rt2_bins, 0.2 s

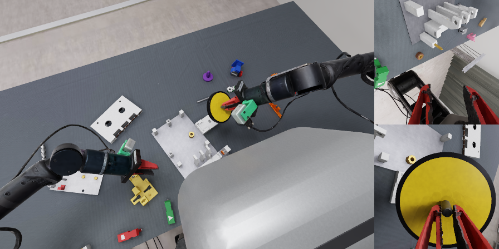R 376 -155 241, 37 57 -73, 68 37 63, 9. L 287 140 200, -32 -70 -64, 13 -70 70, 28. Camera 169 76 773, 34 -15 -93, -40 -91 0

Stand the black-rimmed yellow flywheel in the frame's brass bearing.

0 128 153 136 136 96 155 255 163 111 134 74 155 140 183
